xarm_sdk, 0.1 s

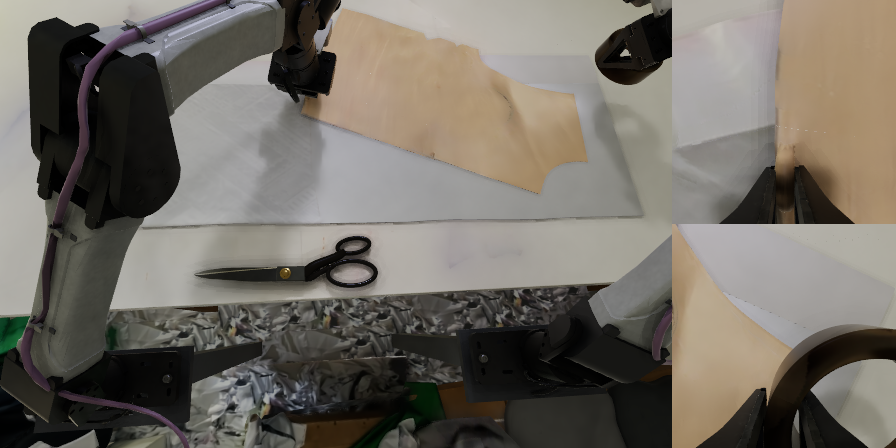R 456 -497 110, 31 15 -94, 38 -92 -2, 16. L 483 14 28, 32 -8 -94, -27 -96 -1, 8. Camera 54 -1 555, 29 -4 -96, -6 -100 2
right.set_servo_cartesian([456.4, -497.4, 110.0, -179.0, -19.9, 22.2])
right.set_gripper_position(156)
left.set_servo_cartesian([482.6, 13.6, 28.5, -179.6, -19.2, -15.5])
left.set_gripper_position(78)

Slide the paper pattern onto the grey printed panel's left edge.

right.set_servo_cartesian([456.4, -497.4, 109.8, -179.0, -19.9, 22.3])
right.set_gripper_position(0)
left.set_servo_cartesian([484.6, 12.7, 30.6, -179.9, -19.8, -15.4])
left.set_gripper_position(0)
